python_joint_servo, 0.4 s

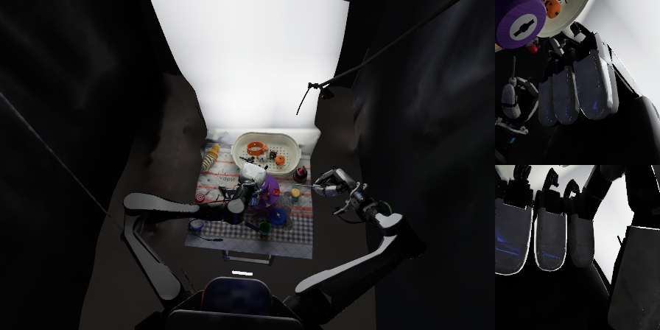R joints -67 -47 76 4 44 18, 454 -277 110, 16 98 -13, -95 18 24, 13, tips 36 90 69, 38 51 74, 22 74 7, 37 72 -7, 50 71 -23. L joints 7 -79 39 84 68 -20, 407 -27 164, 12 -35 -93, 97 -17 19, 85, tips 19 -127 80, 19 -16 83, 19 -76 9, 34 -74 0, 49 -77 -18. Camera -94 -8 1162, 52 1 -86, 4 -100 1
right.servo_j([-1.169, -0.815, 1.318, 0.078, 0.771, 0.322])
right.gripper.move(0.013)
right.move_thumb(0.036, 0.090, 0.069)
right.move_index(0.038, 0.051, 0.074)
right.move_middle(0.022, 0.074, 0.007)
right.move_ring(0.037, 0.072, -0.007)
right.move_little(0.050, 0.071, -0.023)
left.servo_j([0.130, -1.380, 0.674, 1.471, 1.188, -0.354])
left.gripper.move(0.085)
left.move_thumb(0.019, -0.127, 0.080)
left.move_index(0.019, -0.016, 0.083)
left.move_middle(0.019, -0.076, 0.009)
left.move_ring(0.034, -0.074, 0.000)
left.move_little(0.049, -0.077, -0.018)

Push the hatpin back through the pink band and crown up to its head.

right.gripper.move(0.000)
right.move_thumb(0.036, 0.091, 0.069)
right.move_index(0.038, 0.050, 0.074)
left.servo_j([0.133, -1.400, 0.767, 1.384, 1.334, -0.678])
left.gripper.move(0.093)
left.move_thumb(0.019, -0.128, 0.080)
